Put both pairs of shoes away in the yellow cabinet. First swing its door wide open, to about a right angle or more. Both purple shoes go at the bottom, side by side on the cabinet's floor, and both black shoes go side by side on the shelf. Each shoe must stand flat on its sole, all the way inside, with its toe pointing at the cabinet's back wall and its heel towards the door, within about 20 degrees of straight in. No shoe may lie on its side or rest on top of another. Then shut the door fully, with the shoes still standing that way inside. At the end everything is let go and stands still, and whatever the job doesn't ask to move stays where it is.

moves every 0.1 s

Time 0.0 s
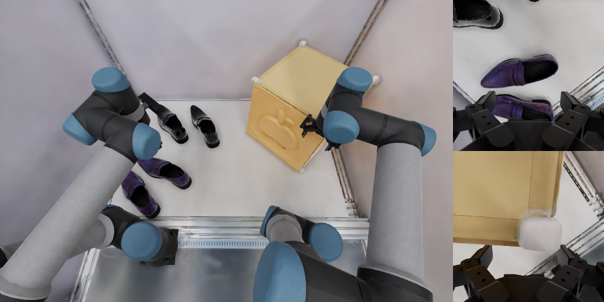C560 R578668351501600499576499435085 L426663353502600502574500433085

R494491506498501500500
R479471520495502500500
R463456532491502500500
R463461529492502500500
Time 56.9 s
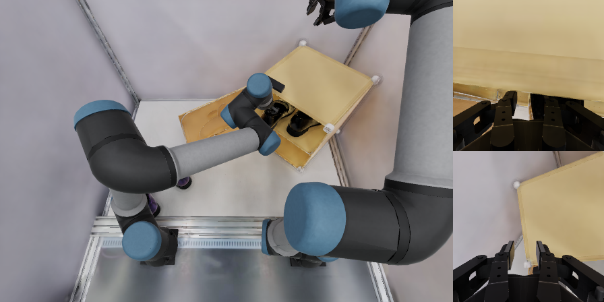C560 R559583406506584554554542427030 L540680406524586544579509440030

hold
L498485491501503497500
L493453471503508490500
L487427453506512484500
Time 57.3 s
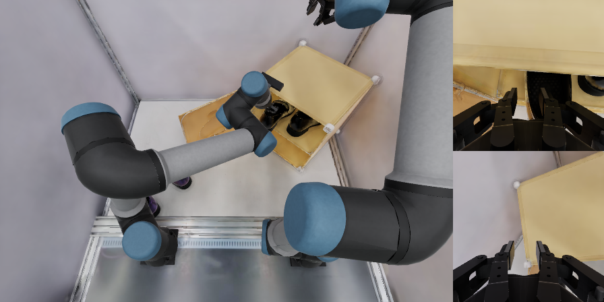C560 R559583406506584554554542427030 L538670400533583544576505435030

L486432455506511485500
L492465475504506492500
L498490492501502498500
L500501499
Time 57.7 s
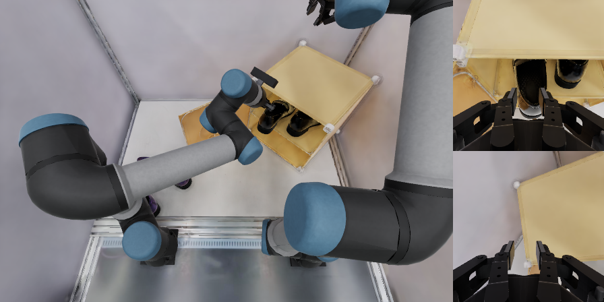C560 R559583406506584554554542427030 L535657392544578545571500430030

hold
hold
hold
L500509499
L500531495
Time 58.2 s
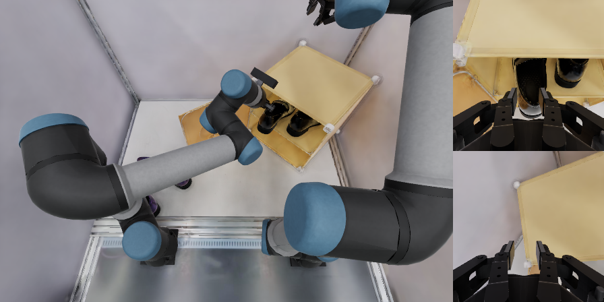C560 R559583406506584554554542427030 L535659391544578545571500430030

L498557490
L494572485
L491569483
L492549487
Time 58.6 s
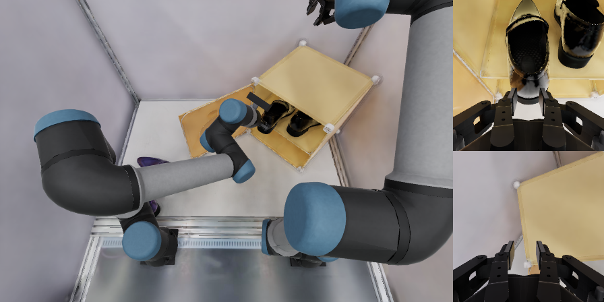C560 R559583406506584554554542427030 L533681386544577545571500430030

L495524493
L499507499
L500502500
L500502500
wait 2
L511501510
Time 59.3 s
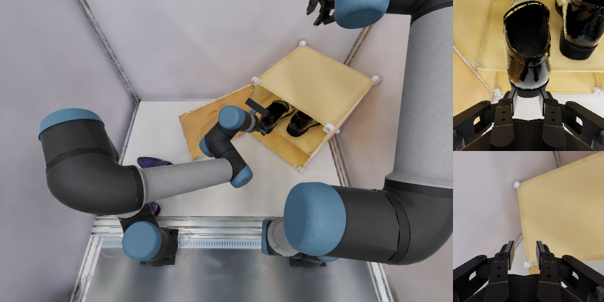C560 R559583406506584554554542427030 L532685385544578545571500430030

L534501532
L553503552
L548505549
L525504526
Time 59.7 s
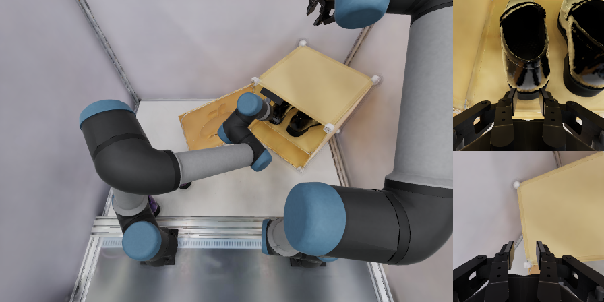C560 R559583406506584554554542427030 L548686400544578545571500430030

L506502507
hold
hold
hold
L496488500
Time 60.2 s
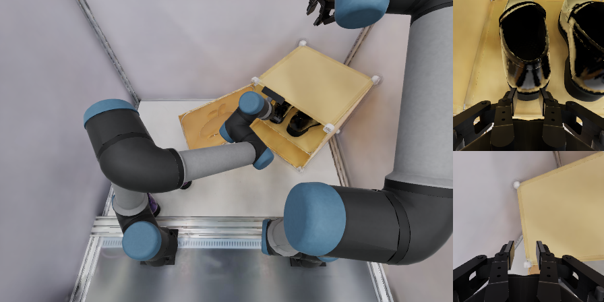C560 R559583406506584554554542427030 L548686401544578545571500430030

L487460497499501499500
L473426492498503498500
L461404486498503498500
L457407483498503498500
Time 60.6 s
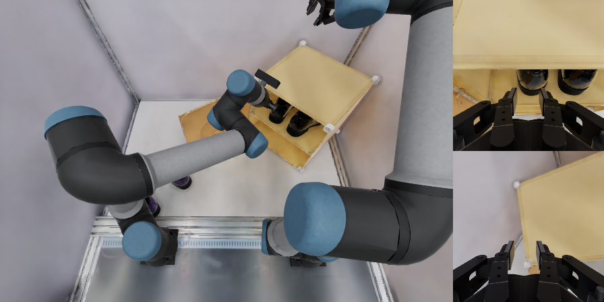C560 R559583406506584554554542427030 L538661398546578542569498428030

L467433485
L483467492
L496489498
L500497500
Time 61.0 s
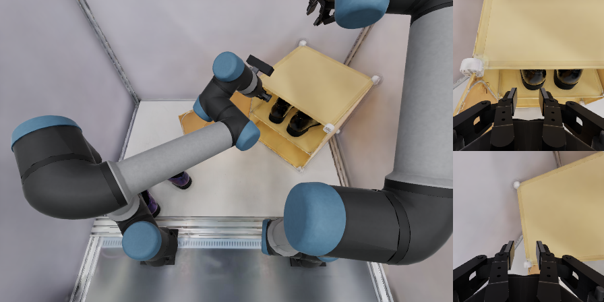C560 R559583406506584554554542427030 L532649395547578540568496427030

L500497500
L499498500
L499498500
hold
L493497503499499500500
L474491511498495501500
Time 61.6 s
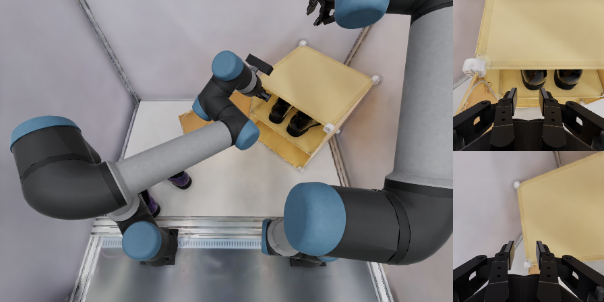C560 R559583406506584554554542427030 L530649396547579540569496428030

L446482522496489502500
L416473528495483503500
L390466528493479503500
L370462520491475503500
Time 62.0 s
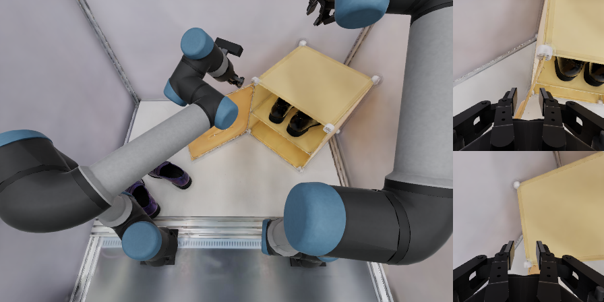C560 R559583406506584554554542427030 L499639405534583543583494445030

L357459507490473502500
L352458490490471502500
L354458472490471501500
L362461456490471501500
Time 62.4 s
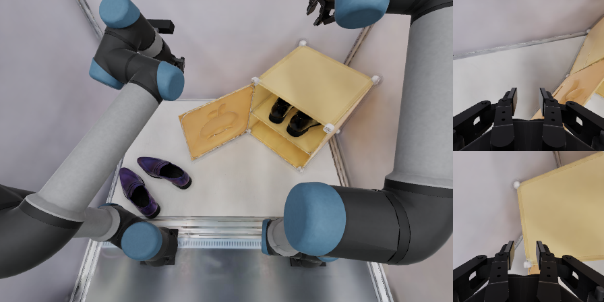C560 R559583406506584554554542427030 L445625401517590541597492479030

L377465444490472500500
L397470438491475500500
L419475440492479499500
L442482450494484499500
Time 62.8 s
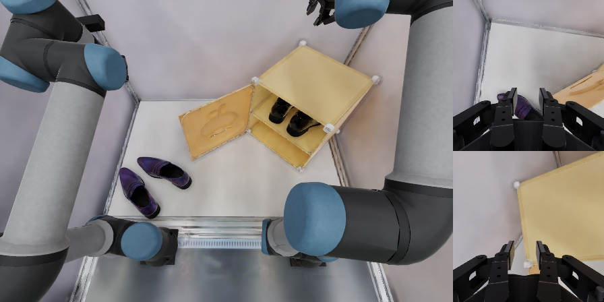C560 R559583406506584554554542427030 L408614380505594533599491510030

L466489468497490499500
L486495486499496500500
L497498496
hold
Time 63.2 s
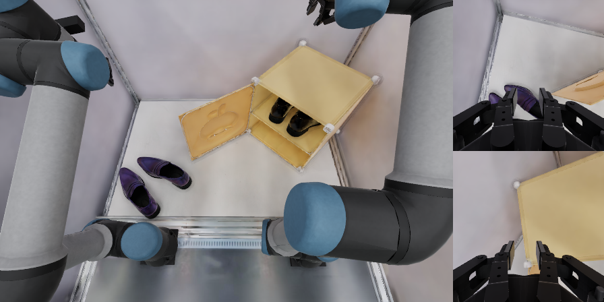C560 R559583406506584554554542427030 L402612374504595532598491516030

hold
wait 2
R494503502500498499500
R478513504500491498500
R454528507499482496500
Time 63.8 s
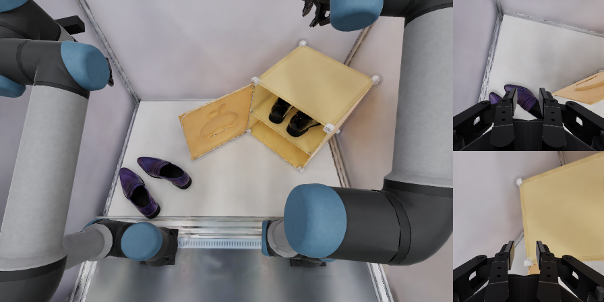C560 R554586407504584554559541431030 L402612374504595532598491516030

R430544505499472494500
R409557499500464492500
R393568488501457491500
R383576474502453490500
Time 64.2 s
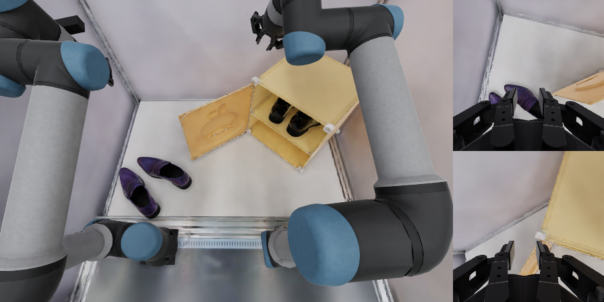C560 R521607406488585552588534466030 L402612374504595532598491516030

R379580457504451490500
R382582440505450490500
R392580425506452491500
R406576417506454492500
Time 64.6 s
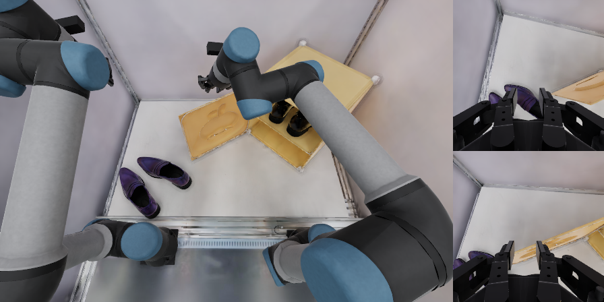C560 R479638384468585543594522527030 L402612374504595532598491516030

R423568416506459493500
R442556424506465495500
R460543438505474497500
R477526460503484498500
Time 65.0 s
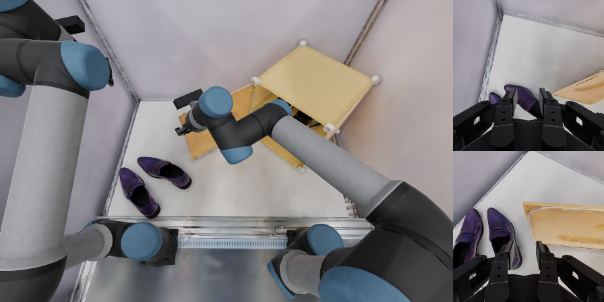C560 R458657359458584533576513563030 L402612374504595532598491516030

R490511481501493499500
R498502495
hold
hold
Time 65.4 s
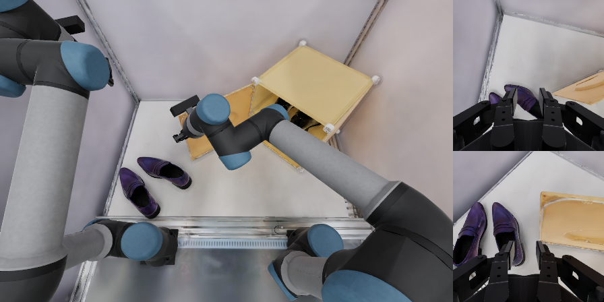C560 R457659356457585532574513566030 L402612374504595532598491516030

hold
R492515496500496499500
R474552487499485498500
R457596472499473496500
R452623455498465495500
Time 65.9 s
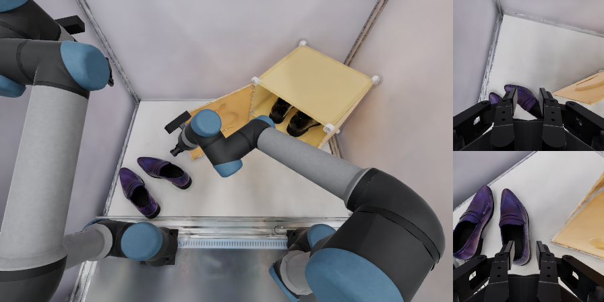C560 R447681349454586521558511581030 L402612374504595532598491516030

R462618447498467496500
R477585457498476498500
R491540478499489499500
R498511494
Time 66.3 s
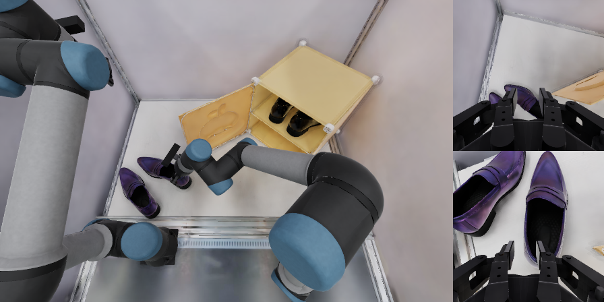C560 R439708337452588507535511593030 L402612374504595532598491516030

hold
hold
hold
R492513501
R477539502
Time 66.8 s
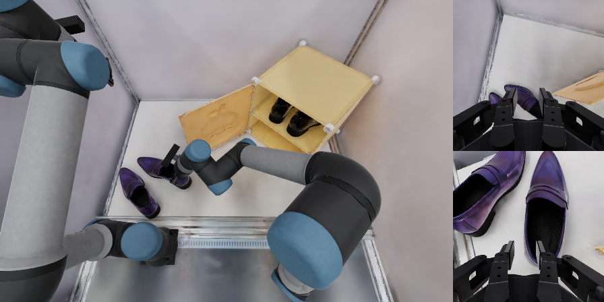C560 R437711337453588507535511593030 L402612374504595532598491516030

R472549501
R482533500
R495509500
hold
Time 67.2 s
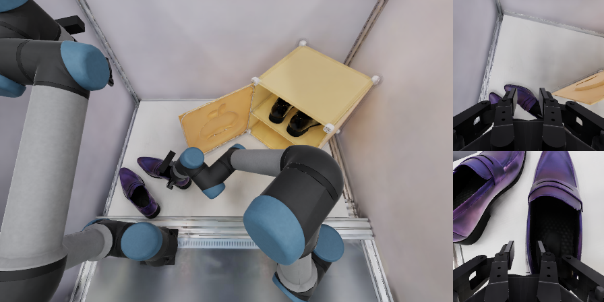C560 R431722337453588507535511593030 L402612374504595532598491516030

hold
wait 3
R499499501499500501470
R499499501498500501470
R500499501496500502473
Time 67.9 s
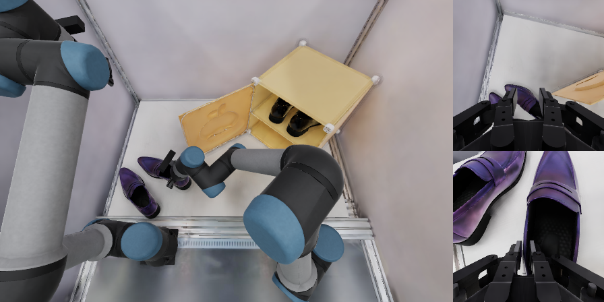C560 R431721337452588506535513593008 L402612374504595532598491516030

R501500501495500502489
R500500501494500502494
R500500501494500502494
R500494501496500501494
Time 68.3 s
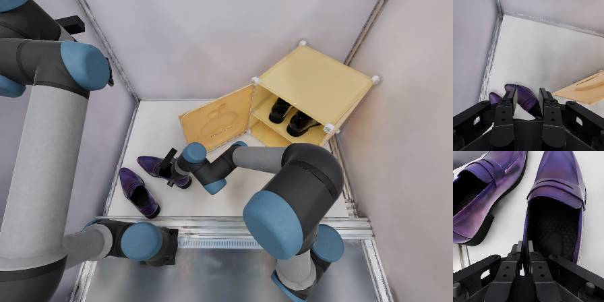C560 R431721337450587500534520592006 L402612374504595532598491516030

R500488500
R500483500
R499482500
R499487501
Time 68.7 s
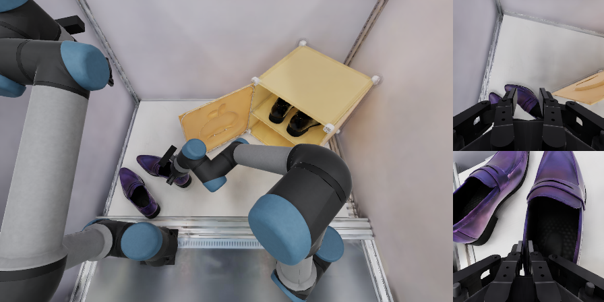C560 R432716337450587499535521591006 L402612374504595532598491516030

R499493501
R499497500
R499497500
R499497500
R500498500
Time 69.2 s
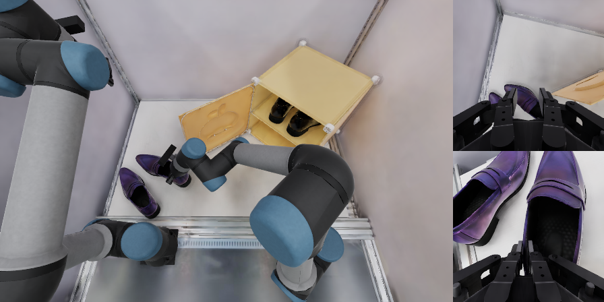C560 R431715337450587499534521591006 L402612374504595532598491516030

R500498500
hold
hold
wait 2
R504498498
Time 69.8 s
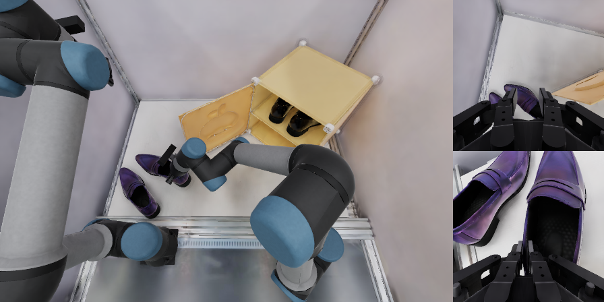C560 R431715337450587499534521592006 L402612374504595532598491516030

R515492491500504499494
R532485480500508498494
R549481468500513496494
R562481459500516495494
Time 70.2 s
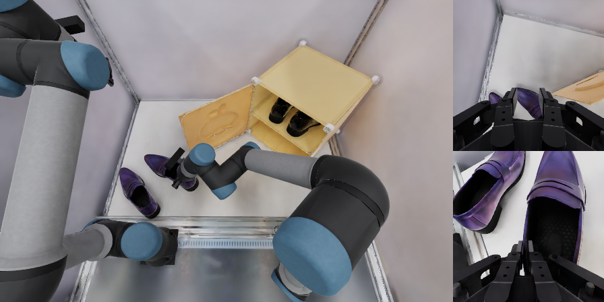C560 R444709329453588505545520587006 L402612374504595532598491516030

R572484453500518495494
R578491450500519495494
R581500449500520496494
R578508452500520496494
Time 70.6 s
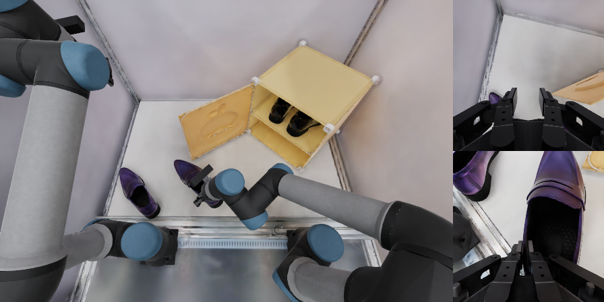C560 R472706311460590516566516573006 L402612374504595532598491516030

R571514457501518497494
R560518464501515498494
R547518472501512498494
R529513483500508499494
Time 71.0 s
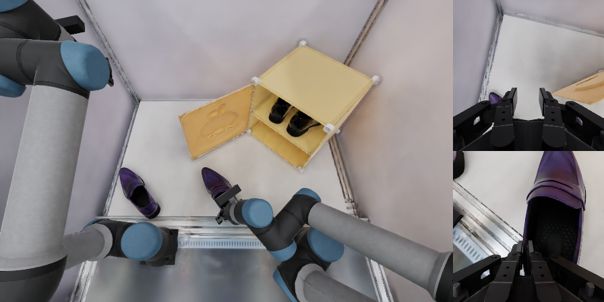C560 R492711299465591524578514560006 L402612374504595532598491516030

R513507492500504499494
R504504498
R502503499
R502503499
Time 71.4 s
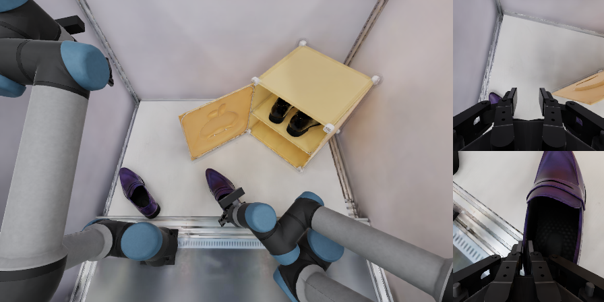C560 R494712298466591525580514559006 L402612374504595532598491516030

R501503499
R501502499
hold
hold
hold
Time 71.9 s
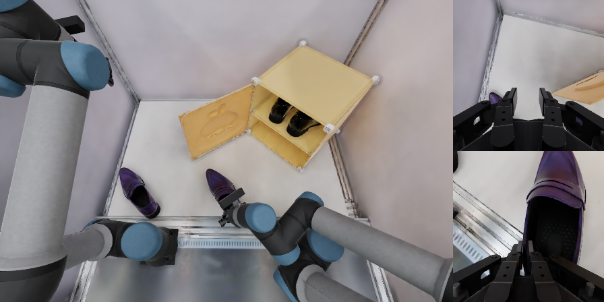C560 R494712297467591525580514559006 L402612374504595532598491516030

R501500507500502500494
R503499527501510500494
R508498556502520501494
R517497584502531501494
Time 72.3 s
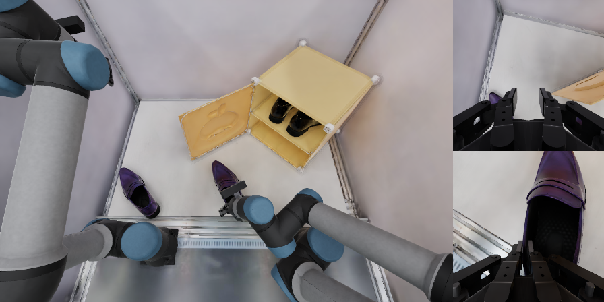C560 R496712310471591531588513545006 L402612374504595532598491516030

R531497605503538502494
R548499616504544502494
R566501620505547502494
R582504615505548502494
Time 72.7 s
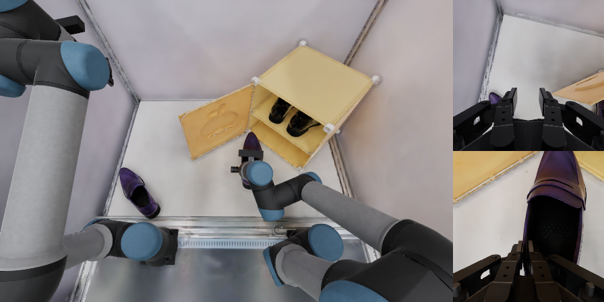C560 R516713351491588546599515492006 L402612374504595532598491516030

R594506603506547502494
R598508586506543502494
R593508566506537502494
R576506546505528501494
